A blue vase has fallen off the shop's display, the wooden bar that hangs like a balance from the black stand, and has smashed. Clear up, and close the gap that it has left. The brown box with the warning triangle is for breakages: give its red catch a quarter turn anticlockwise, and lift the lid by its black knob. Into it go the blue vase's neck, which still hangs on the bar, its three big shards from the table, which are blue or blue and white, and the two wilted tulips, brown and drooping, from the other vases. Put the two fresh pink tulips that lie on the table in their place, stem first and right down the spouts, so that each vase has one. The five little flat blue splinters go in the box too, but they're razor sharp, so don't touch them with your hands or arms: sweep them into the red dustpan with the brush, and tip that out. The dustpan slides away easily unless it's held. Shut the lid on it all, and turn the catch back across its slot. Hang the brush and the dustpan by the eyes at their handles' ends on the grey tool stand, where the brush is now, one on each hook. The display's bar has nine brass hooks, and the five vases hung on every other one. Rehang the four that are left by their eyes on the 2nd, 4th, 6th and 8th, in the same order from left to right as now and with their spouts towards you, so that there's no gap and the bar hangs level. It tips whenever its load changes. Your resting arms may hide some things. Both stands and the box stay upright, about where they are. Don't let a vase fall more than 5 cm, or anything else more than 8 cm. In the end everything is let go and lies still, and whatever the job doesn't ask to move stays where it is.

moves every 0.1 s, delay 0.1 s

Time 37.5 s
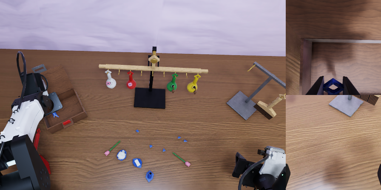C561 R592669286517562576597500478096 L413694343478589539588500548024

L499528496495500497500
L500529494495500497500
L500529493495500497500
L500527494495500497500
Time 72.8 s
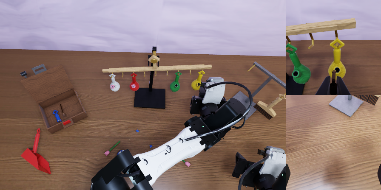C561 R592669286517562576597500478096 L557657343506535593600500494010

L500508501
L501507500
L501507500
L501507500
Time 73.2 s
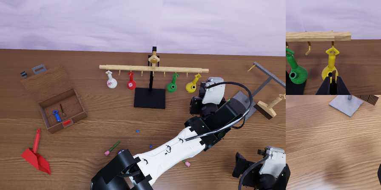C561 R592669286517562576597500478096 L557657343506535593600500494010

L501507500
L501507500
L501507500
L501507500
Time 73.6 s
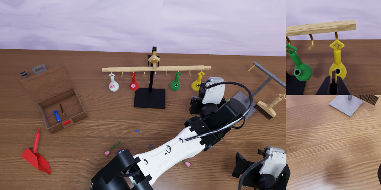C561 R592669286517562576597500478096 L557657343506535593600500494010

L501506500
L501506500
L501506500
L501505500
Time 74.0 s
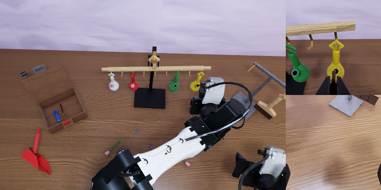C561 R592669286517562576597500478096 L557658343506536593600501494010

L501503500
hold
hold
hold
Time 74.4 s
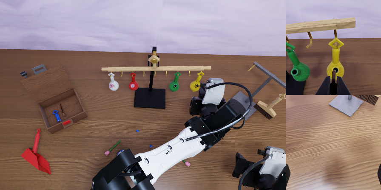C561 R592669286517562576597500478096 L557658343506536593600501493010

hold
L499498487
L498496474
L489494463
L480480458501498497500
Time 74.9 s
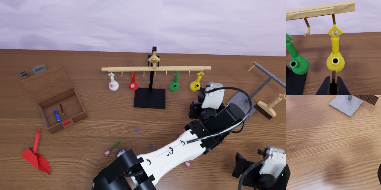C561 R592669286517562576597500478096 L558666337506540591599506491010

L479467472503496494500
L469463490504493493500
L459474502503491494500
L447487506501490497500
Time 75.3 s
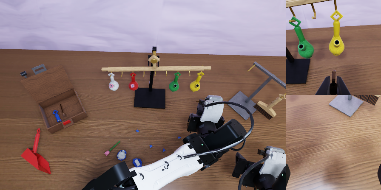C561 R592669286517562576597500478096 L552663329507541591600504491010

L455486507502491496500
L458482506502492495500
L459480505502493493500
L453482505502493493500
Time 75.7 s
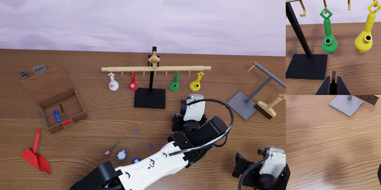C561 R592669286517562576597500478096 L538665331499543590600506499010

L464481505502494494500
L466483505502495494500
L466486504502496494500
L456490503500495495500
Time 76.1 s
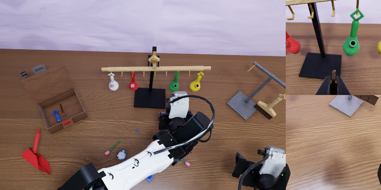C561 R592669286517562576597500478096 L527666332495545589600504504010

L465486504501495495500
L468484504502496494500
L466487503502496495500
L457491503500495496500
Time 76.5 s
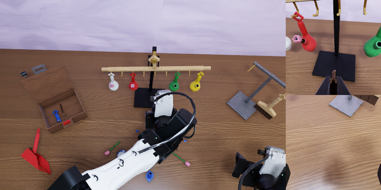C561 R592669286517562576597500478096 L515667334491547588600503509010

L466487504501496496500
L468486504502497496500
L466489503501497496500
L457492503501496497500
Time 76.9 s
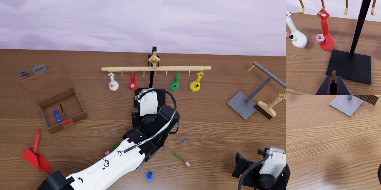C561 R592669286517562576597500478096 L503669335487549586599501515010

L468489503502497497500
L470488503502497497500
L469488504502498497500
L459491504501496497500
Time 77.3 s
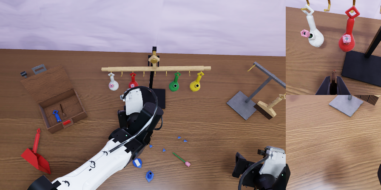C561 R592669286517562576597500478096 L492670336483552584598501520010

L467490503501497498500
L470489503502498498500
L468490503502498498500
L459492503501497498500
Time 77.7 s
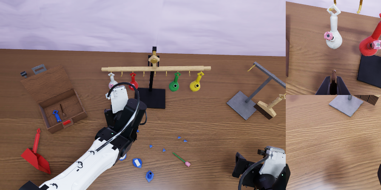C561 R592669286517562576597500478096 L481672338479554581597500525010

L468490504502498498500
L471489504502499498500
L470490504502499498500
L460491504502497498500
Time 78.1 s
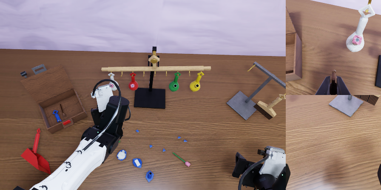C561 R592669286517562576597500478096 L469674339476557579596500529010

L469490503502498499500
L471490503502499499500
L470490504502499499500
L462491505502498499500
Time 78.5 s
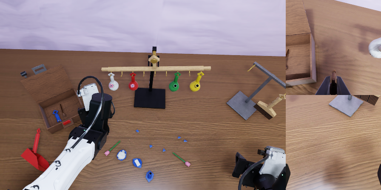C561 R592669286517562576597500478096 L457676340473559576594500534010

L470489504503498499500
L472491504503499500500
L469492505502499500500
L461494505501498500500
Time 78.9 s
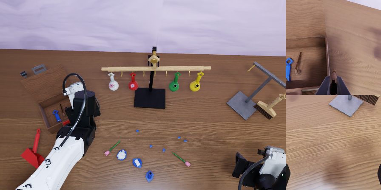C561 R592669286517562576597500478096 L446676341470560574592499538010

L469494505
L472495507501499500500
L470494510501499500500
L461492511502498500500
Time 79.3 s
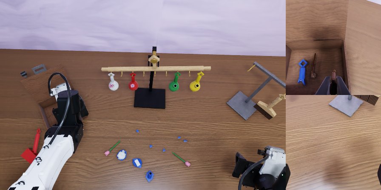C561 R592669286517562576597500478096 L435679341467564570590500543010

L468487511503498500500
L471490513504499501500
L470493515503500501500
L468497515503499501500
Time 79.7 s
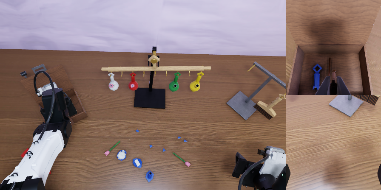C561 R592669286517562576597500478096 L425682342465566567589500546010

L470505516503499501500
L481509518505500502500
L490505518506502502500
L492503517506502502500
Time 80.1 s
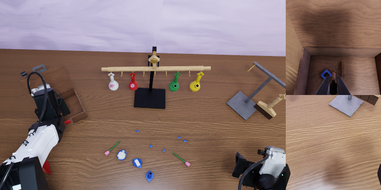C561 R592669286517562576597500478096 L418690344464568564587501549010

L492501515507501502500
L492503513506501502500
L493504511505500502500
L494501509504500502500
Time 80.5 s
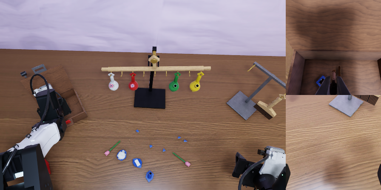C561 R592669286517562576597500478096 L417694347464567565588500548010

L494500507504500502500
L495500505504500502500
L495500504504500502500
L496501503503501501500
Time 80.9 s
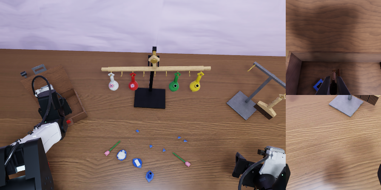C561 R592669286517562576597500478096 L416696348464566566588500548010

L496502503503501501500
L496500503503500501500
L496498503503500502500
L497498501
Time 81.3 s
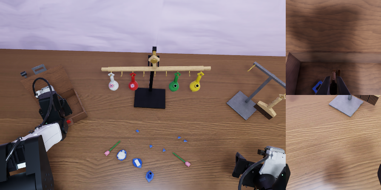C561 R592669286517562576597500478096 L416698349463564567588500548010

L497498501
L497498500
L498498500
L498498500
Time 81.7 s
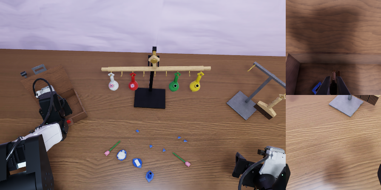C561 R592669286517562576597500478096 L416698349463564568588500548010

L498498500
L498498500
L499498500
L499498501
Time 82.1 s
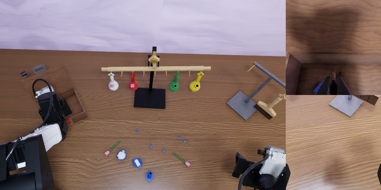C561 R592669286517562576597500478096 L415698349463564568588500548010

L500498501
L500498501
L500498501
L500498501
L500498501
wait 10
L500498501500500500520
L500499501500500500520
L500499501500500500513
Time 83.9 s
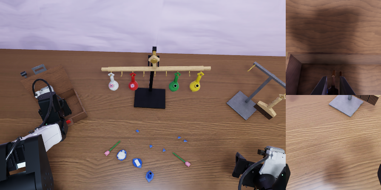C561 R592669286517562576597500478096 L415698349463563568588500548029

hold
hold
hold
hold
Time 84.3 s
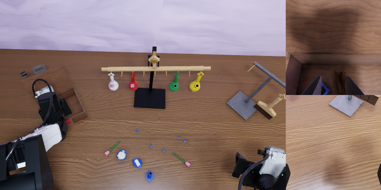C561 R592669286517562576597500478096 L415698349463563568588500548030

hold
hold
hold
L503488497
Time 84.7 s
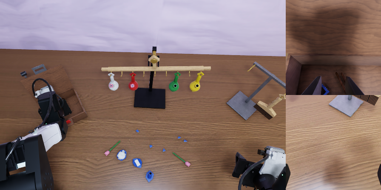C561 R592669286517562576597500478096 L415697349463563568588500548030

L506475495500501499500
L513464490499500498532
L518456486499499498532
L528471480495498495516
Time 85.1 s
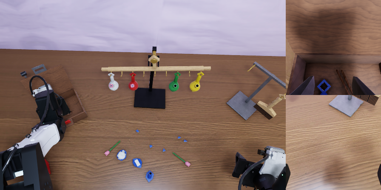C561 R592669286517562576597500478096 L417688347464563568588499547061

L535491473490496493500
L536506468487494492500
L535512465486492491500
L534509464487491492500
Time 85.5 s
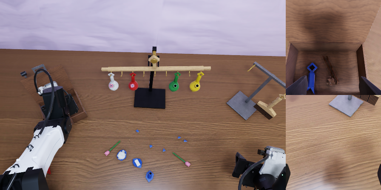C561 R592669286517562576597500478096 L430684341468571563588497548061

L532506465488491492500
L532505465488491493500
L532504466488490493500
L531503467488490493500
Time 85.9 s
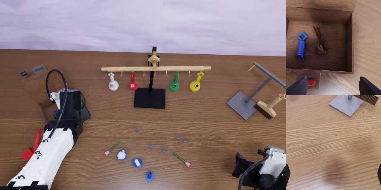C561 R592669286517562576597500478096 L442686332472580553586495551061

L531502466488490493500
L530502464488490494500
L530502464488490494500
L531503464488490494500
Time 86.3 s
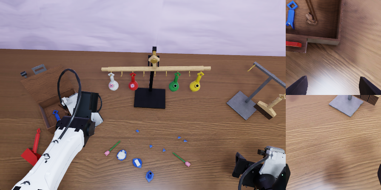C561 R592669286517562576597500478096 L455686325477587543583494556061

L530503464488490494500
L530503464488490494500
L531504464487491493500
L532504464486491493500
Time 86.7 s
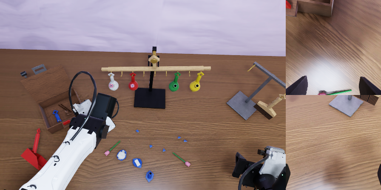C561 R592669286517562576597500478096 L466686317482592534579494561061

L532505464486491493500
L533508463485491494500
L533510461484491494500
L532510462483491495500
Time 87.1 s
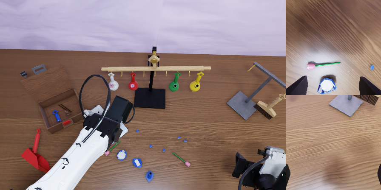C561 R592669286517562576597500478096 L479685309489596525576492564061

L531509462483491495500
L531508463484491495500
L530508462484491495500
L527512464484492496500
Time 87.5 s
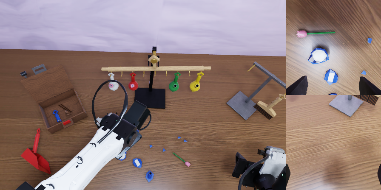C561 R592669286517562576597500478096 L491685301497599514572493569061

L523514467485492497500
L518516471487493498500
L513514475488494499500
L506511481491495501500
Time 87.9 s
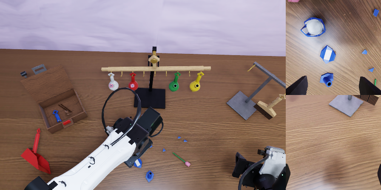C561 R592669286517562576597500478096 L500688294503600505569495572061

L500514486493496502500
L496516489494497503500
L495519490495498504500
L493522489494499505500
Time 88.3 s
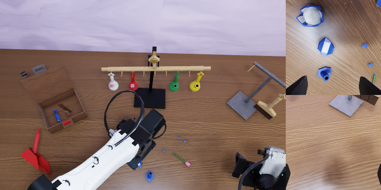C561 R592669286517562576597500478096 L502689294505600504567494574061

L492522487494499505500
L492521488494499505500
L491521488495499505500
L492519488495500505500
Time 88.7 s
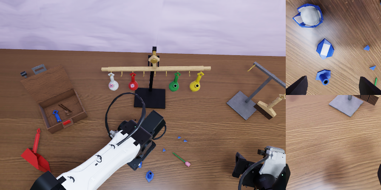C561 R592669286517562576597500478096 L502692294505600504567494574061

L491516487494500505500
L491513488495500505500
L491512488494499505500
L490512487494500505500
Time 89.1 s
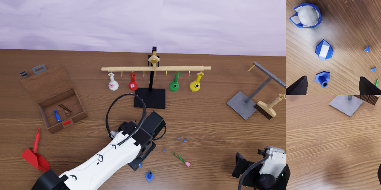C561 R592669286517562576597500478096 L502693294505600504567494574061

L490512487494500505500
L491510488495499505500
L493506491496499503500
L496502494498500502500
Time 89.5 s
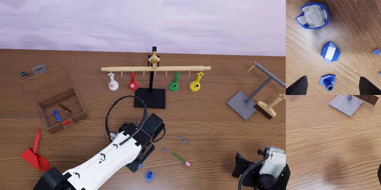C561 R592669286517562576597500478096 L501696291502600500567499574061

L497500497
L498500498
hold
hold
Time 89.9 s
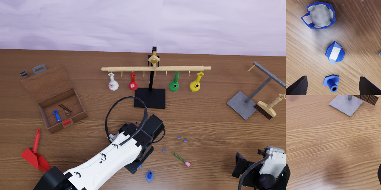C561 R592669286517562576597500478096 L500696290501600499567501574061

hold
L501509503501499499500
L501518505502499498500
L502518507503499498500
L504518509504499497500
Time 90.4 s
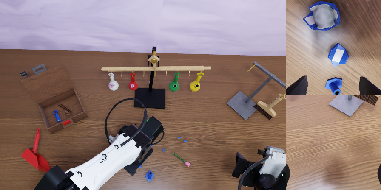C561 R592669286517562576597500478096 L499700289500600498567502574061

L507515511505500496500
L507515511505500496500
L506514511504500497500
L506510510504500497500
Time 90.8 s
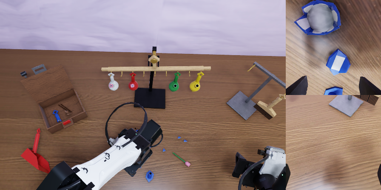C561 R592669286517562576597500478096 L499705290501600500567499574061

L505508509503500498500
L504508508503500498500
L503510507
L503511506
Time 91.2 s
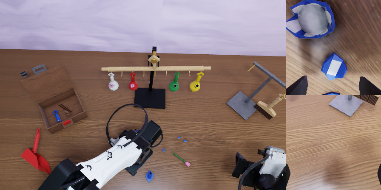C561 R592669286517562576597500478096 L500707291502600501567498574061

L503508506
L503505507
L503502506
L502502506
